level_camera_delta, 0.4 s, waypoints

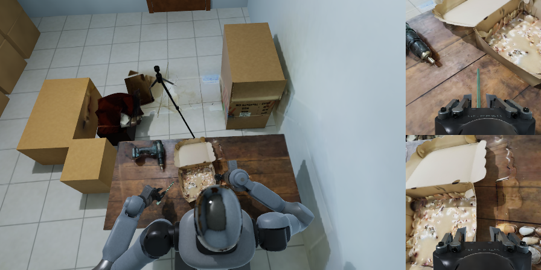R 66 1314 453, -30 89 35, 95 25 18, 42. L -270 1353 378, 30 82 48, 82 4 -57, 26. Camera 1419, -2 87 49, 100 2 0

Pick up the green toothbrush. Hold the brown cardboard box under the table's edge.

R496504502499500500499 L499502500500500500499
